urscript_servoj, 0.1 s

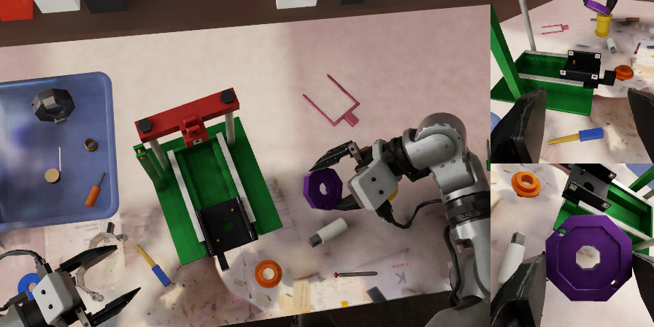R joints -62 -59 45 31 39 -36 90, 283 -117 113, -14 77 -62, 78 47 41, 62. L joints 20 49 47 -27 -45 25 -77, 187 185 132, 44 -87 -22, -89 -45 0, 61. Camera 107 22 899, 27 -3 -96, -9 -100 0
servoj([-1.0847, -1.0361, 0.7787, 0.5354, 0.6785, -0.6256, 1.5727]) # right
rq_move(57) # right
servoj([0.3406, 0.8522, 0.8179, -0.4769, -0.7894, 0.4398, -1.3455]) # left
rq_move(59) # left

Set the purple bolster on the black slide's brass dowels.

servoj([-1.3815, -0.9357, 1.0214, 0.3129, 0.5860, -0.1201, 1.4003]) # right
rq_move(186) # right
servoj([0.3844, 0.8682, 0.8010, -0.4887, -0.8280, 0.3893, -1.3314]) # left
rq_move(65) # left
